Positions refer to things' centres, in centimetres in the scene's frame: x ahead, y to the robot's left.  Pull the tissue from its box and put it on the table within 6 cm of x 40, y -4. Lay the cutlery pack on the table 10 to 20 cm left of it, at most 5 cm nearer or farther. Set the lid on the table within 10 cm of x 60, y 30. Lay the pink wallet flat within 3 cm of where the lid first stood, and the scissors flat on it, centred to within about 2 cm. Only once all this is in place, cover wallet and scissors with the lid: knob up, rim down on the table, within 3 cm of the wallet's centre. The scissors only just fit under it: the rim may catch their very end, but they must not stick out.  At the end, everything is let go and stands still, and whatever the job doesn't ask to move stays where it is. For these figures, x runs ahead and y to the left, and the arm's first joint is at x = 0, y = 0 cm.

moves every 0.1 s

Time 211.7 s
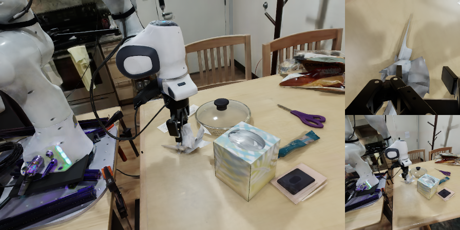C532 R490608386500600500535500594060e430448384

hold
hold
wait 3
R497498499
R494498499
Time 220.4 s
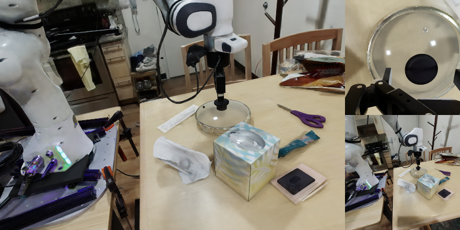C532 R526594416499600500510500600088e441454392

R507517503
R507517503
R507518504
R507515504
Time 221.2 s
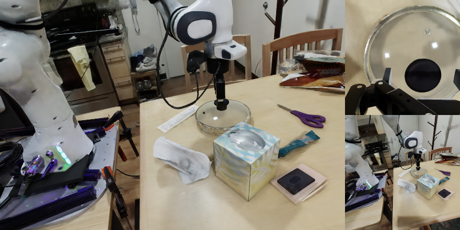C532 R526599417499600500510500600088e443456392

R508518503
R508516503
R508513503
R508510503
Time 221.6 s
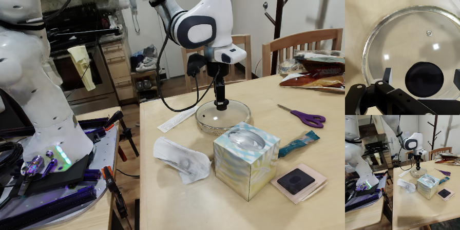C532 R526602417498600500510500600088e445457393

R509508503
R509507503
R507506502
R506505501
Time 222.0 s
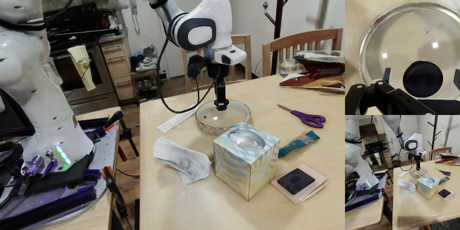C532 R527603417500600500510500600088e446458393

R505503500
R504501499
R503499498
R501499498
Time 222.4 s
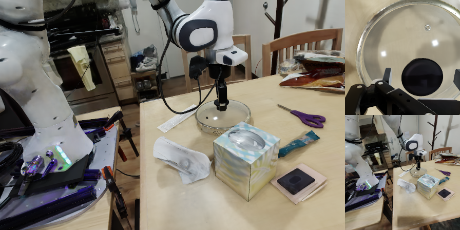C532 R528604418501600500510500600088e447459393

R500499498
R498499499
hold
R498499500
hold
hold
R498499499
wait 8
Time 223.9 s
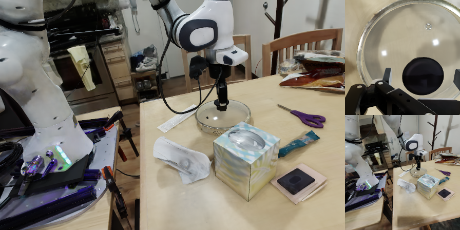C532 R528604417501600500510500600088e447459393

R498499500500500501460
R499499500500500501460
R499499500500500501460
R500499500500500501460
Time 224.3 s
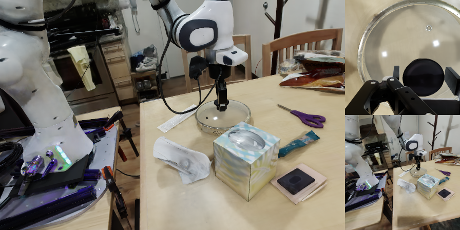C532 R528604417500600500510500600067e447459393

R500499500500500500460
R501499500500500500460
R501499500500500500460
R501499500500500500460
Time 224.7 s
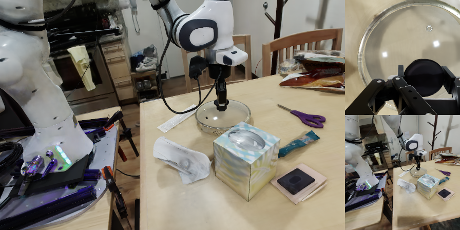C532 R528604417500600500510500600056e447459393

R501499501500500500460
hold
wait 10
R501487502
R502474503
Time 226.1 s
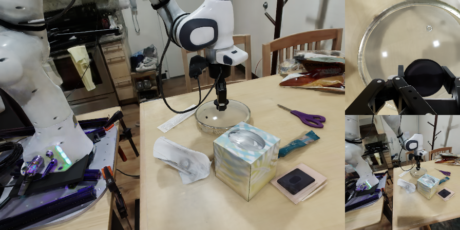C532 R528603417499600500510500600056e446458393

R502469508500499499490
R502468512
R502475520500498499490
R501482526500497499490
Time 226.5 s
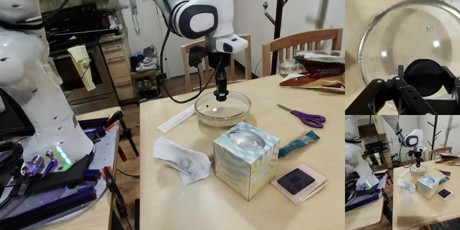C532 R528595421500600499508501600056e442456394

R502490535500497500490
R504494543500497500490
R506497547500496500490
R507500537501497499490
